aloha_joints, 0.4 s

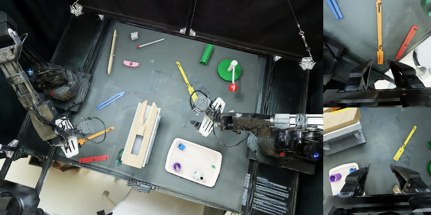R joints 5 -13 52 -39 20 57, 13 -124 103, 16 57 -80, 95 -30 -2, 62. L joints -56 -6 46 1 50 -96, -212 333 55, 1 0 -100, -78 -63 -1, 47. Camera -204 -40 936, 24 7 -97, 26 -97 0
[-0.975, -0.105, 0.802, 0.013, 0.875, -1.676, 0.76, 0.081, -0.234, 0.910, -0.676, 0.347, 0.991, 1.00]

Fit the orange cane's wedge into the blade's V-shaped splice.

[-0.980, -0.075, 0.814, 0.011, 0.847, -1.681, 0.74, 0.081, -0.234, 0.910, -0.676, 0.347, 0.991, 1.00]
